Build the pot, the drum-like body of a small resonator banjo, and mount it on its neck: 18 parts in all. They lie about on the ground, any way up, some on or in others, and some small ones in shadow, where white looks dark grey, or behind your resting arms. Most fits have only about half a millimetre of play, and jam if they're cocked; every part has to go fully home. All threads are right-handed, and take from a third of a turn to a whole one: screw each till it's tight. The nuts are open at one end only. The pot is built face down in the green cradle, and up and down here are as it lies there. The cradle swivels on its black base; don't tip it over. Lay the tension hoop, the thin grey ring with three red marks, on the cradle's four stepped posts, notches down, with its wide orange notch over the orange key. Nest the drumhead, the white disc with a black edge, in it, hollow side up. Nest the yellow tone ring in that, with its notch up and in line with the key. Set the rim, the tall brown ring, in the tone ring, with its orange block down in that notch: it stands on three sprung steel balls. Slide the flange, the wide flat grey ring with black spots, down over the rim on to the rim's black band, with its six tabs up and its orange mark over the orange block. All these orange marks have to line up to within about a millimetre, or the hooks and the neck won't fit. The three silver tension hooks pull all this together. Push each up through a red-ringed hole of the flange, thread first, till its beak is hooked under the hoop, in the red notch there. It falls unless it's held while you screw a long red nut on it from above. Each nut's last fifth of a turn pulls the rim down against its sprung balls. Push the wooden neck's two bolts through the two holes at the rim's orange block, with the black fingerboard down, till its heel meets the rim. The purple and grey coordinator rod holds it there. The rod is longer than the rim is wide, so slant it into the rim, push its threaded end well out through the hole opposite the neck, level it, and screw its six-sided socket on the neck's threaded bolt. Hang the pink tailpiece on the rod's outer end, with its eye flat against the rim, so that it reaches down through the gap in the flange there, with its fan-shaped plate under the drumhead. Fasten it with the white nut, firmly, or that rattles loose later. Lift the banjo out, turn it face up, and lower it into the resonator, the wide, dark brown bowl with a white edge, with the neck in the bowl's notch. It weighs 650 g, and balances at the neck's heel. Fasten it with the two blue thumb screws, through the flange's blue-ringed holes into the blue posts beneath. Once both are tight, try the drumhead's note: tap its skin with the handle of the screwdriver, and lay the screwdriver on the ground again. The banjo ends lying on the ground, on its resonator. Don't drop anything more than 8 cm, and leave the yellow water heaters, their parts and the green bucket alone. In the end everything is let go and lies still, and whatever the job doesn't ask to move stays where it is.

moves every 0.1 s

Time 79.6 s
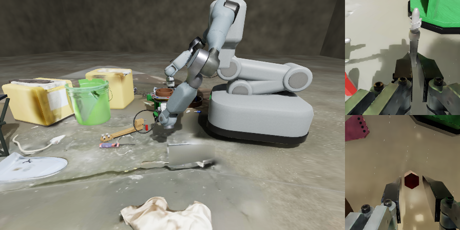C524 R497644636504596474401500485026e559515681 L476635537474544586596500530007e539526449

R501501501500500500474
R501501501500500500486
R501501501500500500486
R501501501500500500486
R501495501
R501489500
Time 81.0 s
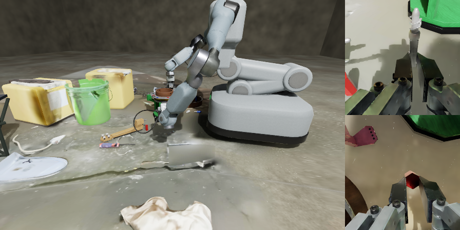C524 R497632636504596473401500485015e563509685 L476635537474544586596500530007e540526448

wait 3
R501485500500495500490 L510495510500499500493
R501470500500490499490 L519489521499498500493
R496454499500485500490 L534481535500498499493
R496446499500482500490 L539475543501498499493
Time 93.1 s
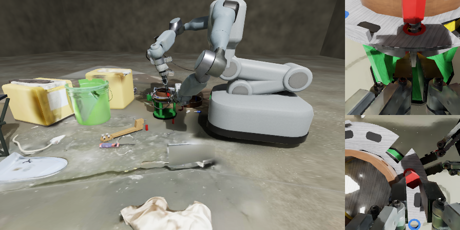C524 R493595574526597502502501400016e510481644 L492615575464544583592503538007e546526446

R501494502
R501496501
R500498500 L499502499
L499503498
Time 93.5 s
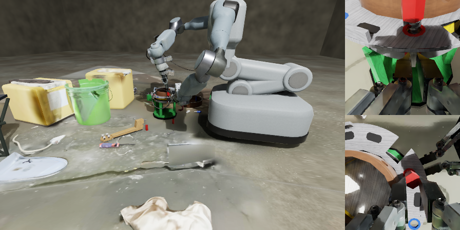C524 R493594574526597502502501400016e510480644 L492614575465543583592503538007e546526446

L499502498
L499502498
L499502498
L499503498
L499503498
L499502498
L499502498
L499502498
L499502498
L499502498
R501500501 L499502499
R502500502 L499502499
R502500502
R502500501
hold
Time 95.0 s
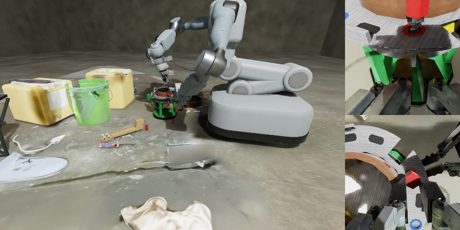C524 R493594575526597502502501400016e510480645 L492614575465544583592503538007e546526446

hold
R500502501
R500504501
R501506500
R501506500
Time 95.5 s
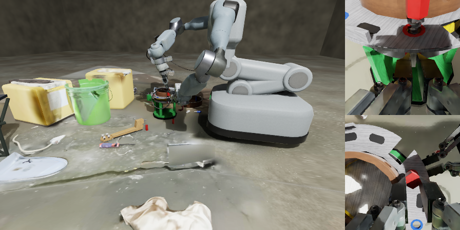C524 R493595575526597502501501400016e510481645 L492614575465544583592503538007e546526446

R501506500
R501506500
R502505500
R502504501
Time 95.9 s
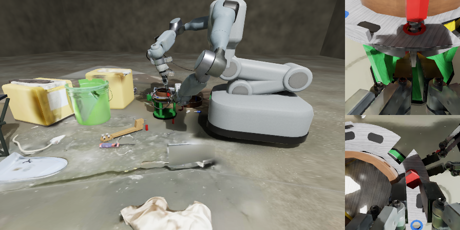C524 R493596575526597501501501400016e511481645 L492615575465544582592503538007e546526446

R502503501
R502503501
R502503501
R502503501
R502503501
R501503501
R501503501
R501502501
R501502501
R501502501
R501502501
R501502501
R501502501
R501502501
R501499501
R501496501
R501494501
R501493500
R501495499 L500502498
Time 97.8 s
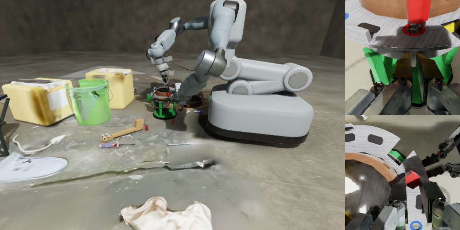C524 R494594575526597502502501400016e510481645 L492614575465543583592503538007e546526446

R500496500 L500504498
R499497500 L500504498
R499498499 L501504498
R500498499 L501504498
R500498499 L500504498
R499498499 L500504498
R499498499 L501504498
R499498499 L501504498
R499498499 L500504498
R499498499 L500504498
L501504498
L501504498
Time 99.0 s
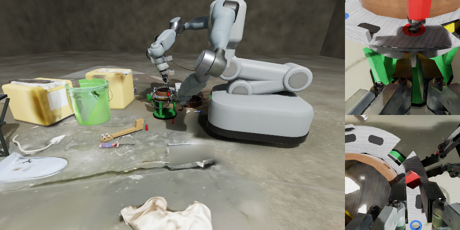C524 R494594575526597502502501400016e510480645 L492614575464543583592503538007e546526446

L500504498
L501504498
L501504498
R499500500 L501504498
L501504498
L501504498
R500502499 L501504498
R500504499 L501503498
R501505499 L500503498
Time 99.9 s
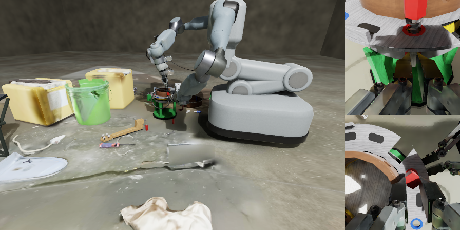C524 R493594575526597502501501400016e510480645 L492614575464543583592503538007e546526446

R501506499 L500502498
R501506499 L501502498
R501506500 L501502499
R502505500
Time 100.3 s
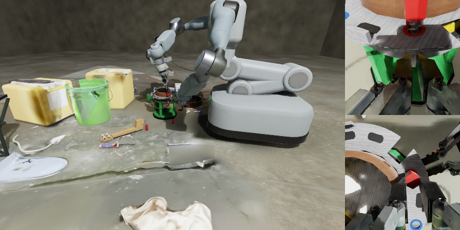C524 R493595575526597501501501400016e510481645 L492614575464544583592503538007e546526446

R502504501
R502503501
R502503501
R502503501
R502503501
R501502501
R500502501
R500502501
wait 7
R500498501
R500495501
